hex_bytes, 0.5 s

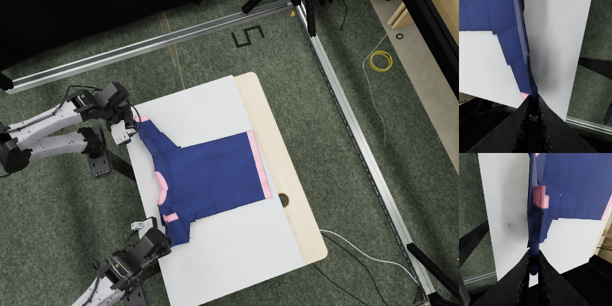R -207 1118 -31, 32 92 24, 85 -39 35, 12. L -357 1135 389, 34 94 0, -90 32 -31, 11. Camera 1218, 0 97 24, 100 0 0

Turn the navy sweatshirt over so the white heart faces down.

7F772286D8297F57F3FFF7F98D48707B97FA804FFF
